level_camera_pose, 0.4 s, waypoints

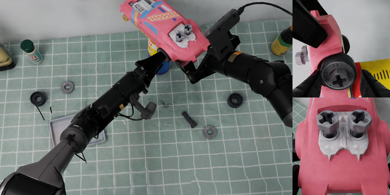R 118 704 354, -51 65 56, 73 0 68, 92. L 30 728 338, 72 1 70, -11 99 9, 41. Camera 953, 0 95 32, 100 0 0
R529676339449565556573500568092 L507682334572501570489599509041

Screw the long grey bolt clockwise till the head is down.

R529676338448566555573500568082 L508681335573500568552565444042
